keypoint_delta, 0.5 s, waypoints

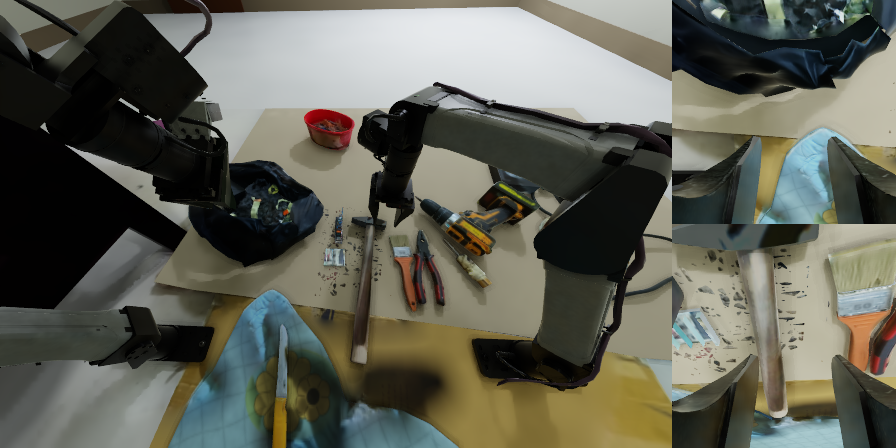R 119 404 267, 1 100 -1, 98 -1 -18, 47. L -222 269 223, 1 89 46, 100 1 -4, 42. Camera 510, -2 85 53, 100 2 0

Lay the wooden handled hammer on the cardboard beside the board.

R504483496490498507499502506 L500500500504500499495500500
